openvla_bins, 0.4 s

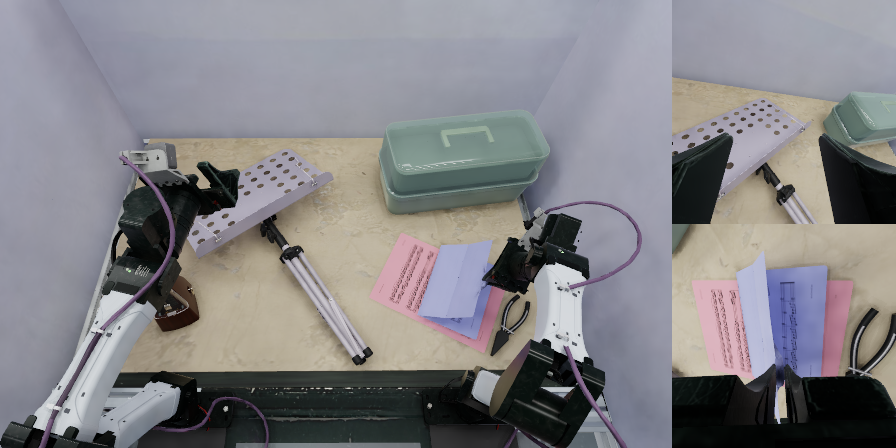R 345 120 925, -14 5 99, 85 53 9, 9. L -236 -92 782, 15 -81 57, 94 -7 -34, 88. Camera 977, 0 -51 -86

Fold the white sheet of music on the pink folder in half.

142 147 149 130 124 131 20 128 128 128 128 128 128 255
